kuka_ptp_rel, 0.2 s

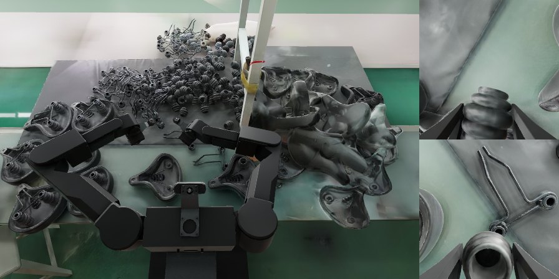R joints -74 17 85 -94 -72 -22 67, 478 45 136, 27 31 -91, 81 -59 4, 50. L joints 96 -54 -105 100 78 -9 -79, 451 288 173, 15 15 -98, -82 -53 -21, 47. Camera -151 -47 1166, 51 -2 -86, -1 -100 1

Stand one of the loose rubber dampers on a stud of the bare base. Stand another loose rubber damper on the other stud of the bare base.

R: PTP_REL {A1 -0.41, A2 -1.58, A3 0.61, A4 -1.85, A5 0.30, A6 -0.63, A7 0.82}
R: GRIP(30.5)
L: PTP_REL {A1 0.78, A2 -2.02, A3 -0.66, A4 0.59, A5 0.44, A6 -0.76, A7 -1.92}
L: GRIP(30.2)
